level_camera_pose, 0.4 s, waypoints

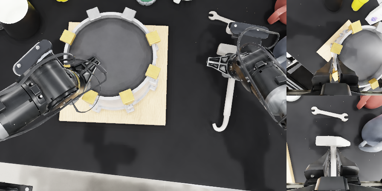R 220 758 250, 9 94 34, 98 -3 -18, 15. L -142 665 176, -3 97 26, 73 -16 67, 9. Camera 800, 0 97 22, 100 0 0
R555690313509594534598497482015 L465666294497597526573484567009

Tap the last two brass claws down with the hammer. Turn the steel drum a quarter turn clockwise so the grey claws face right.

R555696312508593535598498481000 L465666294497597526573484567000
